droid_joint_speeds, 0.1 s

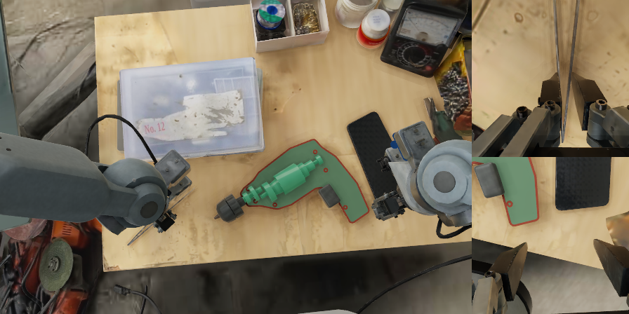R joints 32 11 -102 130 123 -40 48, 234 -286 110, 0 0 -100, 29 -96 0, 65. L joints -27 -61 113 -114 -117 28 -35, 269 133 14, 0 -1 -100, -77 -63 0, 12. Camera 139 2 1168, 19 -2 -98, -10 -99 0

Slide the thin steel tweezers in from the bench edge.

[0.00, 0.00, 0.00, 0.00, 0.00, 0.00, 0.00, 0.35, -0.14, -0.20, 0.18, -0.01, -0.08, -0.17, 0.08, 1.00]
